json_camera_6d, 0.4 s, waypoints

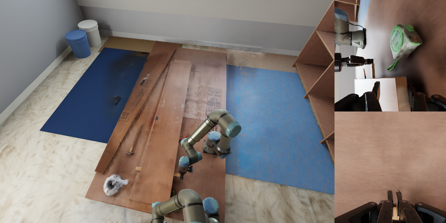R 132 580 1669, -1 64 77, -17 76 -63, 8. L -8 757 1498, 42 -38 82, -18 86 48, 46. Camera 1669, 0 -64 -77
{"right": {"position": [0.132, 0.580, 1.669], "rotation": [0.985, 0.137, -0.104, -0.172, 0.757, -0.631], "gripper": 0.008}, "left": {"position": [-0.008, 0.757, 1.498], "rotation": [0.891, 0.347, -0.293, -0.175, 0.858, 0.484], "gripper": 0.046}}

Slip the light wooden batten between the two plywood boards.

{"right": {"position": [0.104, 0.576, 1.673], "rotation": [0.985, 0.137, -0.104, -0.172, 0.756, -0.631], "gripper": 0.008}, "left": {"position": [-0.008, 0.757, 1.498], "rotation": [0.891, 0.347, -0.293, -0.175, 0.858, 0.484], "gripper": 0.045}}
